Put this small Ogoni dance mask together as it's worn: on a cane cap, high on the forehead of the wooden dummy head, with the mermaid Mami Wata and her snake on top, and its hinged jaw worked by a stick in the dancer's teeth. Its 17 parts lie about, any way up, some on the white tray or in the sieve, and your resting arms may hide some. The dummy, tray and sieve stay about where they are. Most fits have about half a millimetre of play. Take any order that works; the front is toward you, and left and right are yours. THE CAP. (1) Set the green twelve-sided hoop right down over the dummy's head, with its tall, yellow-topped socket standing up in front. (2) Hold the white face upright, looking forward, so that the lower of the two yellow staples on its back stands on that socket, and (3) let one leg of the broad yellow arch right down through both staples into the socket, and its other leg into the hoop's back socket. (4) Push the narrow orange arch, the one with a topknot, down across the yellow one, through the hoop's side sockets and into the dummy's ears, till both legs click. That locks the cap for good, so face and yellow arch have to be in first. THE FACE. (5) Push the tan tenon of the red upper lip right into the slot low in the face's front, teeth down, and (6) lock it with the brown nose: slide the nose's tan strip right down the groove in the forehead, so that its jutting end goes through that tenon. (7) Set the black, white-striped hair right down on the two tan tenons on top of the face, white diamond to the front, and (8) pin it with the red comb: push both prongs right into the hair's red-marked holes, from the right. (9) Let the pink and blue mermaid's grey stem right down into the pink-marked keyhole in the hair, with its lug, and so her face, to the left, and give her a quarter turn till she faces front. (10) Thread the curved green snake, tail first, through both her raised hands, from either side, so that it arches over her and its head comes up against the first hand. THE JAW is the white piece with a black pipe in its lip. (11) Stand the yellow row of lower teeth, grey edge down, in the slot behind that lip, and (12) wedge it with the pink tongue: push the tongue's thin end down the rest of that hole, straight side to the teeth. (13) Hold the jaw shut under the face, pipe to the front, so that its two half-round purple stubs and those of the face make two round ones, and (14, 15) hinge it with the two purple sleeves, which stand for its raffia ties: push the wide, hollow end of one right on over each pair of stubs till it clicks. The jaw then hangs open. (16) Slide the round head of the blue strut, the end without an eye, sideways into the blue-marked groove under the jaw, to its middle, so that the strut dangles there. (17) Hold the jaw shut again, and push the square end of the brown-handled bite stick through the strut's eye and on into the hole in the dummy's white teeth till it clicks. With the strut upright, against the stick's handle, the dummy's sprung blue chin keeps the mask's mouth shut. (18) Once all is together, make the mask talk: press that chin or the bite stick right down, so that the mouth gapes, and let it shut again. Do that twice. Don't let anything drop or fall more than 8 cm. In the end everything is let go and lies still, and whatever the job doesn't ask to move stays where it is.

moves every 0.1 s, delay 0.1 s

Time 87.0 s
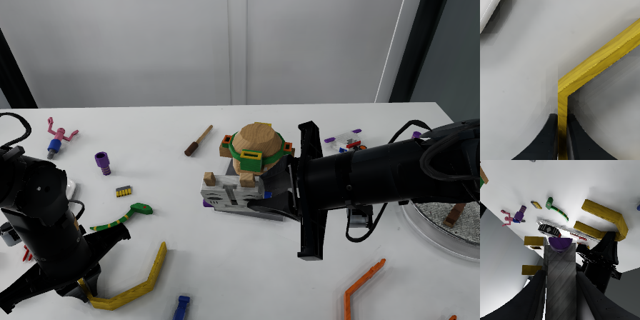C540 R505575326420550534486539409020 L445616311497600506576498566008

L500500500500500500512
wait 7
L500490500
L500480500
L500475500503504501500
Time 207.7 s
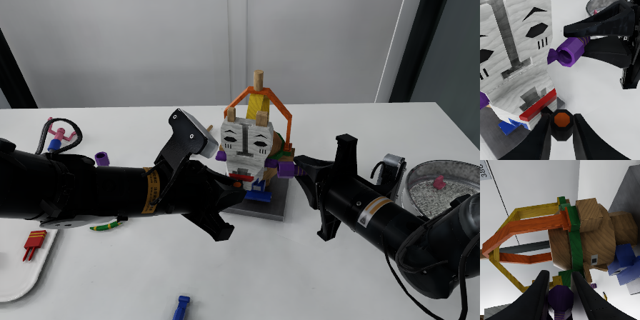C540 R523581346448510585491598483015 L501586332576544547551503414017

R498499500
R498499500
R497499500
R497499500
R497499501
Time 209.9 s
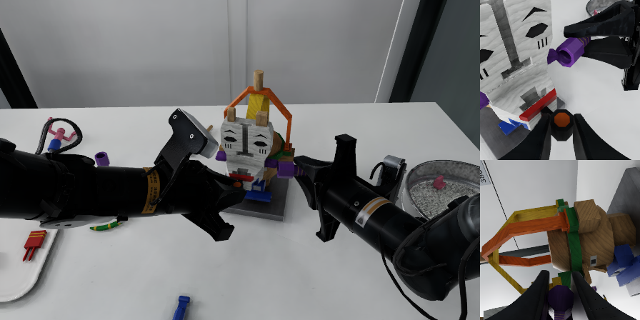C540 R523581346450511586491598482015 L501586332576544547551503414017

R497499500
R497499500
R497499500
R496499500
R496499500
R496498500
R496499500
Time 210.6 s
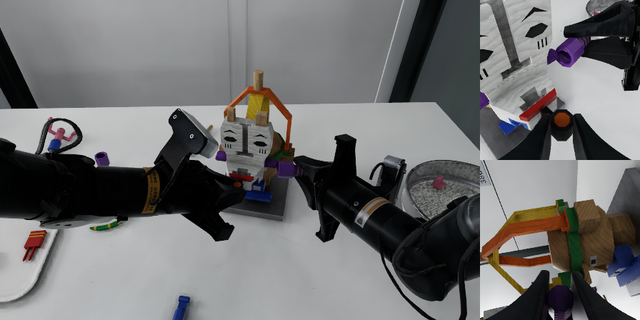C540 R523581346451511586490598481015 L501586332576544547551503414017

R495499501
R494498501
R493499501
R492498502
R490498503
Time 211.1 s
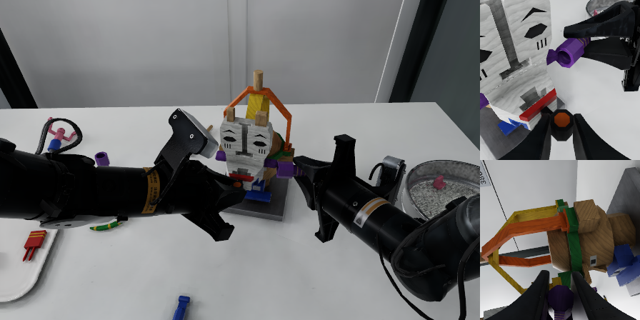C540 R523581346451512586490598481015 L501586332576544547551503414017

R488498503
R488498503
R486498504
R500500500500500500490
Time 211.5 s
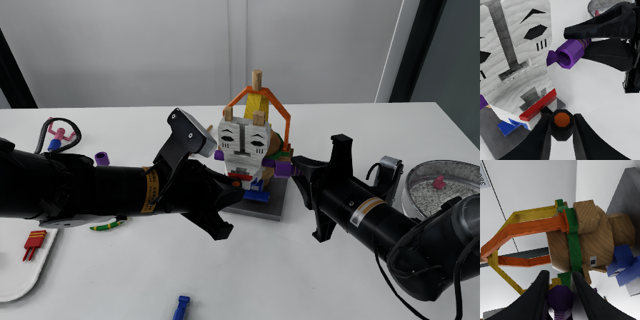C540 R522581346452512587490598481015 L500586332576544548552503414017

R500500500
L501500498
hold
R499499499 L501500498
R500498498502499500490
R500498498
R500498498
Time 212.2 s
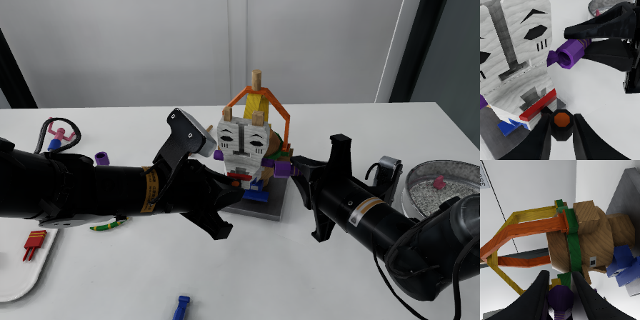C540 R522581346452512587490598481015 L500586332576544548552503415017

hold
hold
hold
hold
hold
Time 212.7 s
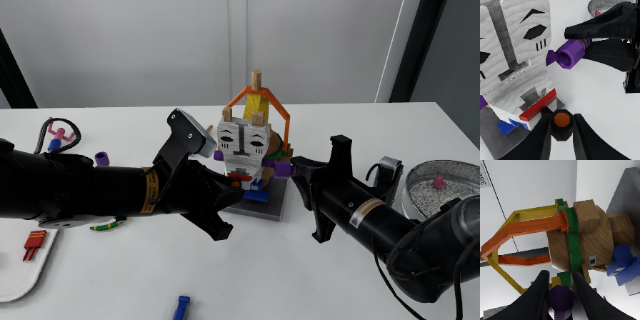C540 R522581346452512587491598482015 L500586332576544548552503414017

hold
hold
hold
hold
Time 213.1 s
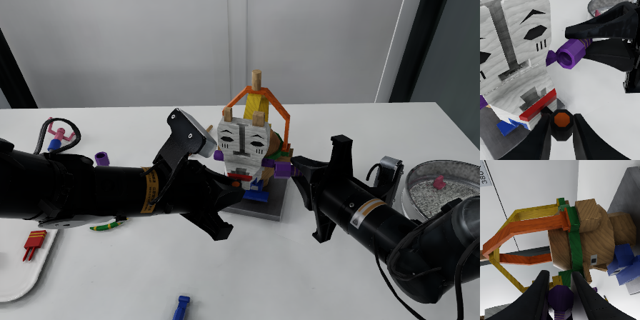C540 R522581345451511587491598482015 L500586332576544548552503414017

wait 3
R499501502
R497500502
R497500502
R500500500
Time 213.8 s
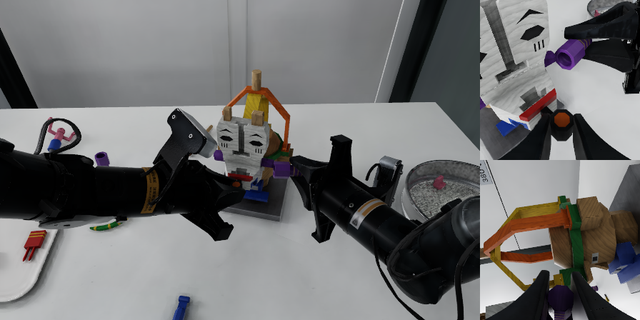C540 R522581345451510587490598483015 L500586332576544548552503414017

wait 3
R500501501500501500490
R501501502500503499490
R501501501
hold
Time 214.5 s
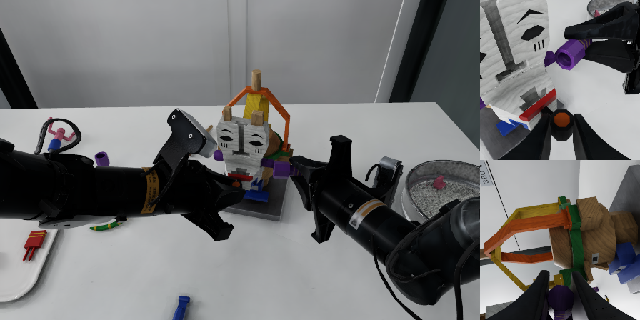C540 R522581345452510587490598483015 L500586332576544548552503414017

R501501502
R501501502
R501501502
R501501502
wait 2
R499501501
R498500502
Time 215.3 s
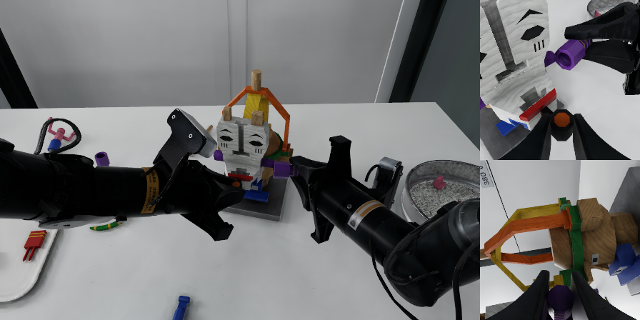C540 R521581345453510588491598483015 L500586332576544548552503414017

R498501502
R500500500
hold
R501500500
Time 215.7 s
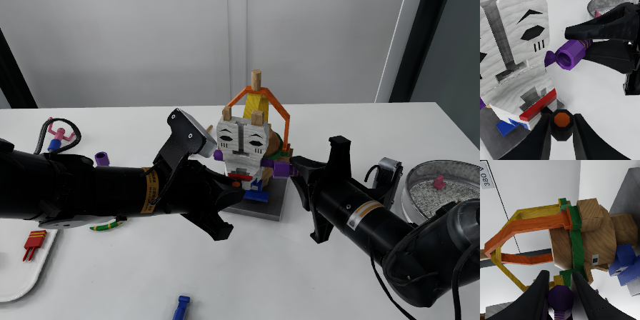C540 R521581345453510588491598483015 L500586332576544548552503414017

R501500499
R502499498
R502499498
R502500499
R503501501
R503501500
R502501500
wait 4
R501500500500500501490
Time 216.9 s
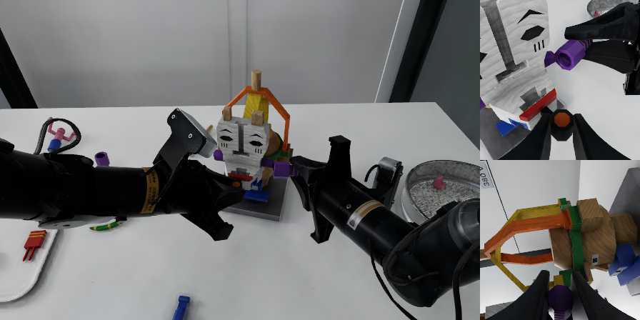C540 R521581345453511588491598483015 L500586332576544548552503414017

R500501501
hold
hold
hold
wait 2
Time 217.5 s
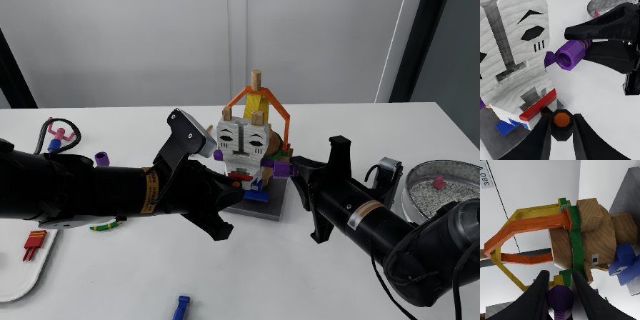C540 R521581345453510588490598483015 L500586332576544548552503414017

R500500500
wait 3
R501501501
R501501502500501500490
R501501502
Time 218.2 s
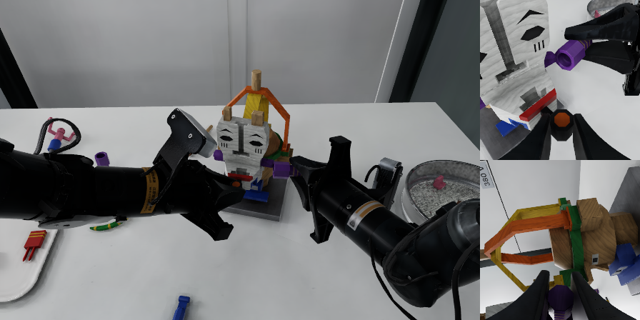C540 R521581345453510588490598483015 L500586332576544548552503414017

R501501502
R501501502
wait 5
R500501501
R499500501501501500490
R499500502
R500500500500500500490
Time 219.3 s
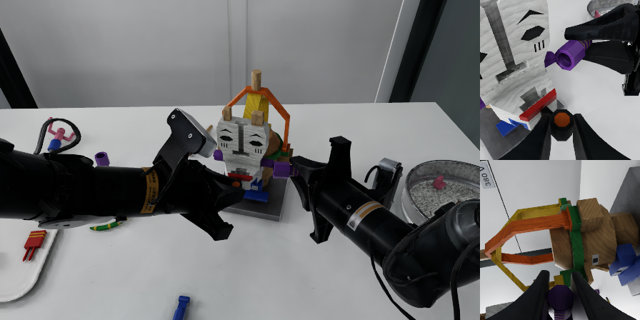C540 R521581345453509588489598484015 L500586332576544548552503414017

hold
R500500499
R501500498
R501500498
R501500498
R502500498500501500490
R503500499
R502500498
R502500498
R502500498
R502500498
R502500498
R502500499
hold
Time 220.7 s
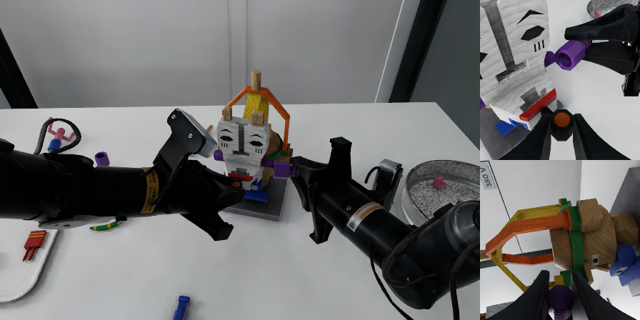C540 R522581345453509588489598484015 L500586332576544548552503414017

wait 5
R499499500
R498499501
R498499501
R498499501
R498499501
R498499501
R499499501
R499499501
R498499501501500500490
R498499502
R498499502
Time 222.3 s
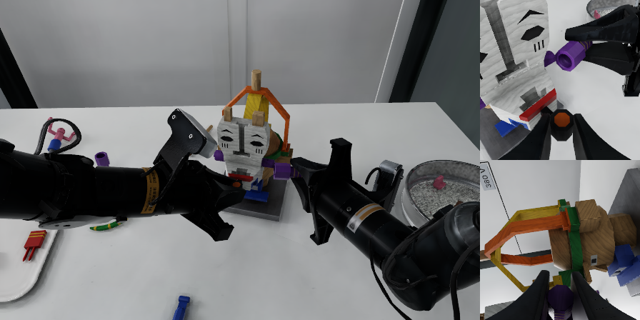C540 R522581345454509588490598484015 L500586332576544547552503414017

R499499502
R498499501
R497499502
R497499502
R496499502
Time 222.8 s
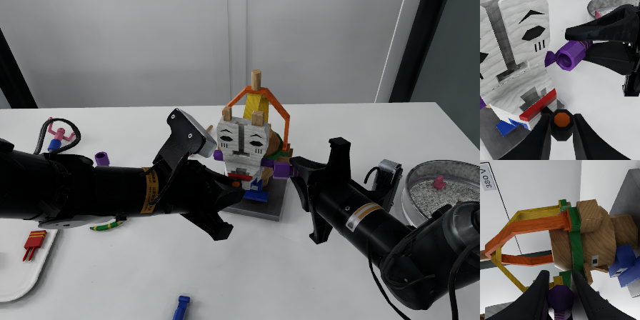C540 R522581345454509588490598484015 L500586332576544548552503414017

R500500500
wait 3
R499500501
R501500502501498500490
R501500502
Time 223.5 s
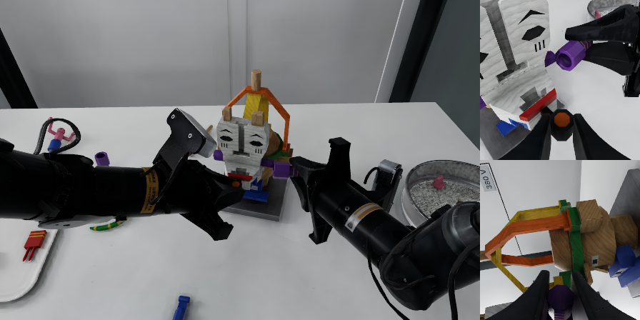C540 R522581345454509588490598485015 L500586332576544548552503414017

hold
hold
hold
hold
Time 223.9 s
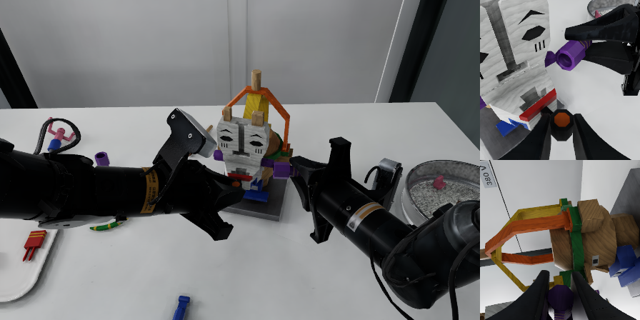C540 R522581345453509588490598485015 L500586332576544548552503414017

hold
hold
R508501497497502499490
R515501493494504498490
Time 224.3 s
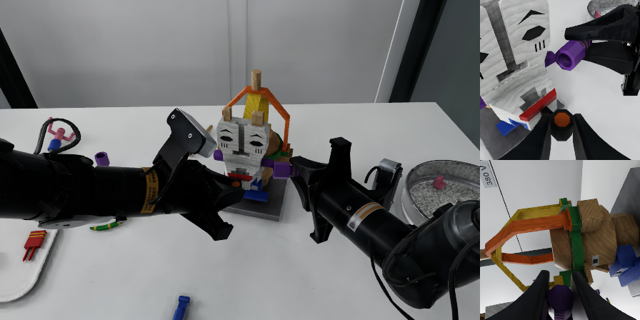C540 R522581345453509588490598485015 L500586332576544548552503414017

R520502491488509498490
R521504489484512499490
R515506490486510500490 L499500502
R509508492485509500490 L499500502
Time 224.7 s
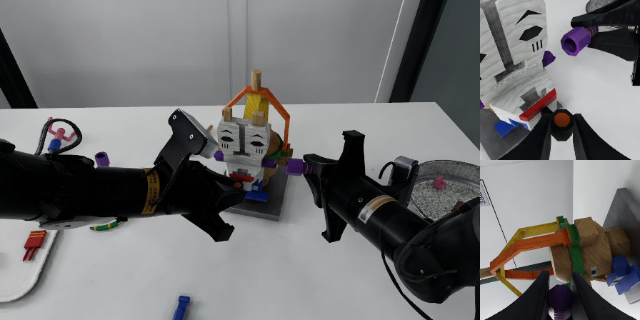C540 R528580345463520591488596475015 L501586331577544547551503414017

R505508495483509500490 L499500502
R501507498480509501490
R498505499479509501490
R494504498484505501490
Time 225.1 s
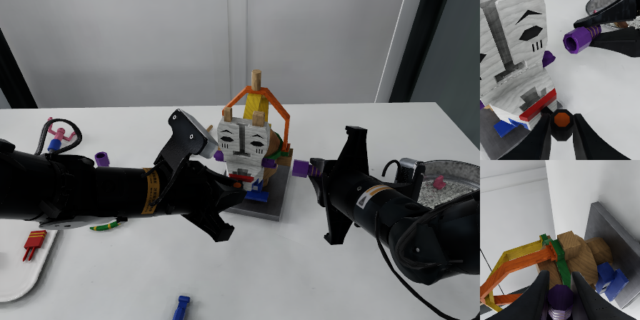C540 R530582347473537589484589458015 L501586331577544547551503414017

R491503497490502501490
R489502497494500501490
R488501497496500501490
R489502497496500501490
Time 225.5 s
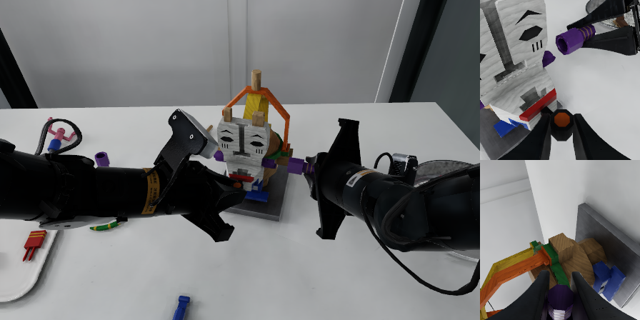C540 R527582348476543587480586452015 L501586331577544547551503414017

R492503496496499500490
R495505495497499499490
R496505495497498499490
R496504495
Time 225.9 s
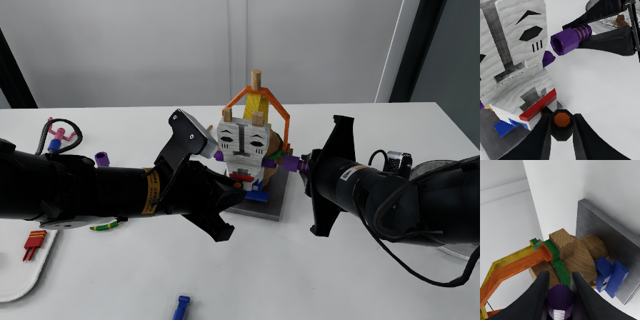C540 R526582348476544586480585451015 L501586332577544547551503414017

R496504495
R496504495
R497503496
R498502497
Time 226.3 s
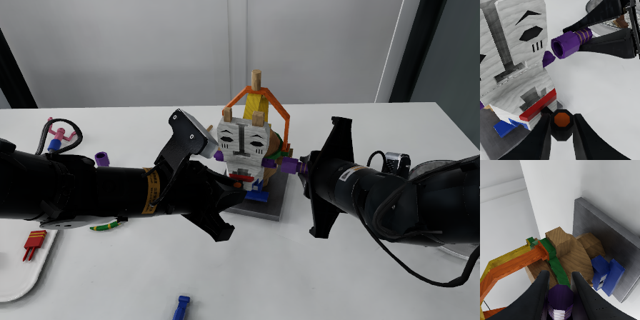C540 R526582348475546585480584449015 L501586332577544547551503414017

R499501498
hold
hold
hold
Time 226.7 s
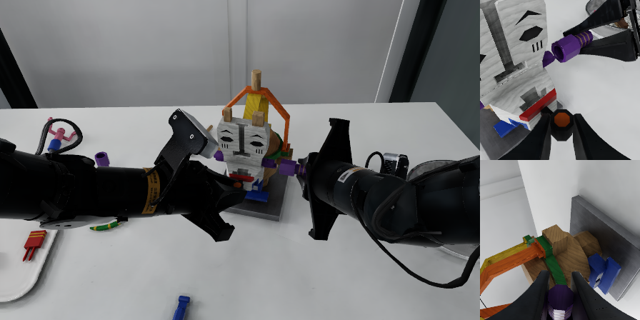C540 R525583347475546585481584449015 L501586332577544547551503414017

hold
L497500501500502499490
L495500501500503499490
L493500502500504499490
L492500502500504500490
L495500501500503500490
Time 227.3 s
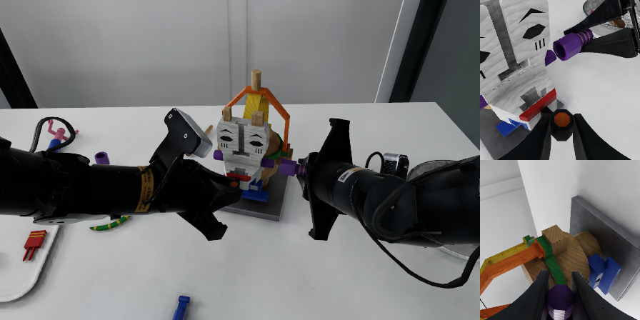C540 R525583347475546585481584449015 L499586332579543544547504412017

L497500500
hold
hold
hold
